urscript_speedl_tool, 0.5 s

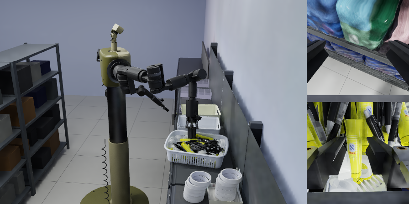R 213 761 1528, -3 89 -45, -53 -40 -75, 30. L 127 1055 2691, 69 69 22, 30 0 -96, 78. Base. Camera 849, 0 34 94, 100 0 0

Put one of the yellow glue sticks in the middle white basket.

speedl(in_tool([-0.001, -0.011, -0.005, -0.01, 0.00, 0.00]), a=5) # right
rq_move(150) # right
speedl(in_tool([0.000, 0.000, 0.000, 0.00, 0.00, 0.00]), a=5) # left
rq_move(0) # left
set_base([0.000, 0.000, 0.000])
